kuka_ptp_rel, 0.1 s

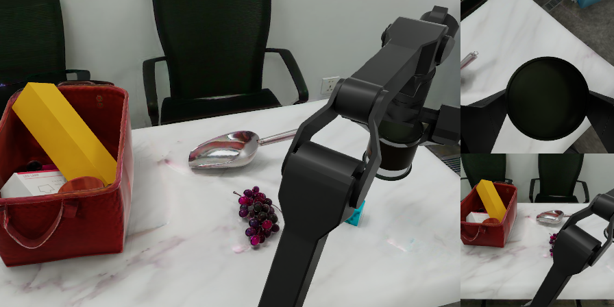R joints -71 117 116 -61 -5 -8, 173 -463 200, 24 -41 -88, -88 -47 -2, 79. Camera -173 142 642, 65 -46 -61, -58 -81 0

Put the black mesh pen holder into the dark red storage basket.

PTP_REL {A1 2.73, A2 -4.12, A3 -4.11, A4 0.36, A5 -0.17, A6 0.25}
GRIP(39.3)
